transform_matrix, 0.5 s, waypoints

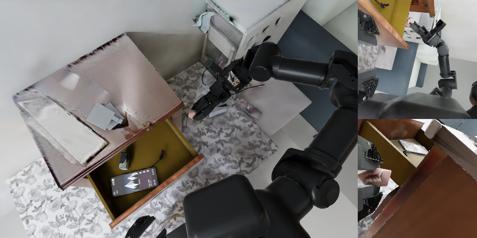R 378 -173 374, -2 89 -45, 68 -31 -66, 23. L 133 165 458, 18 -97 -14, -96 -20 17, 40. Camera 176 53 1167, 27 -19 -94, -59 -81 0
right matrix: 0.729 0.684 -0.023 0.378 0.322 -0.313 0.893 -0.173 0.604 -0.658 -0.449 0.374; gripper: 0.023
left matrix: 0.199 -0.963 0.180 0.133 -0.106 -0.204 -0.973 0.165 0.974 0.175 -0.143 0.458; gripper: 0.040

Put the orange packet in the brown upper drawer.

right matrix: 0.446 0.877 -0.179 0.320 0.617 -0.156 0.771 -0.133 0.648 -0.455 -0.611 0.429; gripper: 0.000
